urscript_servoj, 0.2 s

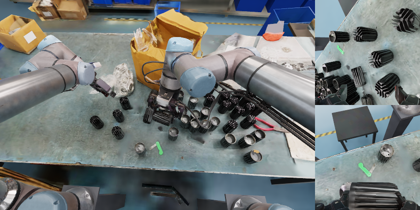R joints 112 -82 105 -97 -75 40, 346 1 165, -32 14 -94, 34 94 2, 77. L joints 82 -79 112 -113 -129 28, 462 252 149, -22 -60 -77, 45 64 -63, 84. Camera 72 -1 750, 50 4 -87, 5 -100 -2
servoj([1.9466, -1.4339, 1.8263, -1.6991, -1.3127, 0.6990]) # right
rq_move(31) # right
servoj([1.4353, -1.3747, 1.9584, -1.9729, -2.2438, 0.4911]) # left
rq_move(9) # left

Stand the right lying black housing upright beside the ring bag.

servoj([2.0159, -1.1403, 1.4339, -1.3547, -1.0249, 0.8348]) # right
rq_move(148) # right
servoj([1.5824, -1.2415, 1.8209, -1.5179, -2.4951, 1.0439]) # left
rq_move(11) # left
